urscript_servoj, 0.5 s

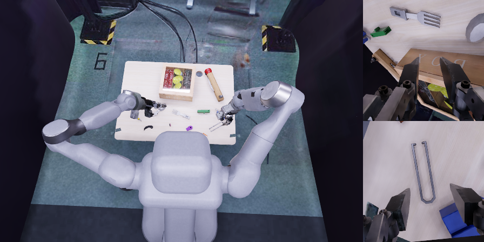R joints 59 63 -145 99 44 16 -25, 384 -240 63, -12 21 -97, 87 49 0, 52. L joints -18 -26 75 -106 69 -34 3, 454 128 127, 25 -59 -77, 39 79 -48, 26. Camera -40 0 1374, 30 1 -95, 4 -100 0
servoj([1.0220, 1.1067, -2.5227, 1.7237, 0.7747, 0.2762, -0.4334]) # right
rq_move(104) # right
servoj([-0.3140, -0.4566, 1.3128, -1.8526, 1.2100, -0.5909, 0.0451]) # left
rq_move(180) # left

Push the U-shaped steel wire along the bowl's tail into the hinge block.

servoj([1.0132, 1.0494, -2.4654, 1.7245, -0.4017, 0.5375, -0.0123]) # right
rq_move(100) # right
servoj([-0.4223, -0.4893, 1.4191, -1.8692, 1.2952, -0.6644, 0.1179]) # left
rq_move(182) # left
